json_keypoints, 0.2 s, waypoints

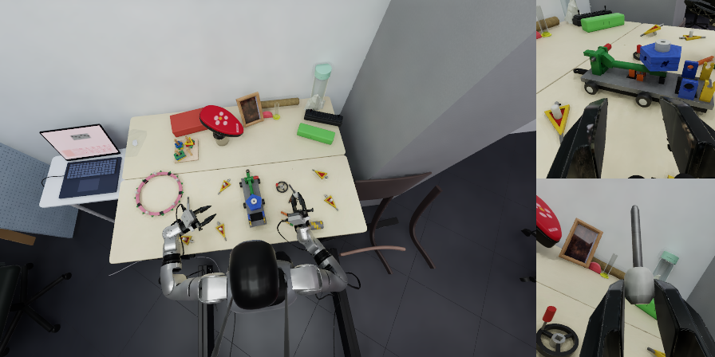R 303 -166 144, 95 14 29, -2 -87 49, 20. L 276 187 121, 49 -86 -14, -87 -49 0, 37. Camera 45 -41 994, 38 -2 -93, -9 -100 -2
{"right": {"points": [189.5, -182.5, 109.0, 303.5, -148.5, 134.6, 302.5, -183.0, 154.0]}, "left": {"points": [217.4, 290.8, 138.0, 250.8, 173.3, 120.8, 300.8, 201.6, 120.7]}}

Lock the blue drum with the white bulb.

{"right": {"points": [195.1, -182.9, 103.8, 300.4, -142.5, 146.0, 300.0, -158.7, 157.8]}, "left": {"points": [217.5, 290.8, 138.0, 250.8, 173.2, 120.7, 301.1, 201.6, 120.7]}}
